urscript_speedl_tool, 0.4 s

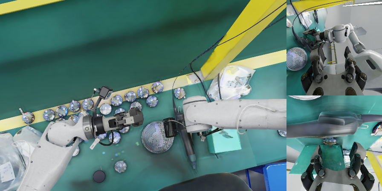R 206 1145 122, 18 98 3, -17 0 99, 94. L -10 949 112, 98 -8 20, -5 -98 -18, 62. Camera 1176, 0 98 19, 100 0 0

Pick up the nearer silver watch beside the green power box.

speedl(in_tool([-0.001, -0.002, 0.004, 0.00, 0.00, 0.00]), a=5) # right
rq_move(57) # right
speedl(in_tool([0.000, 0.000, 0.000, 0.00, 0.00, 0.00]), a=5) # left
rq_move(124) # left
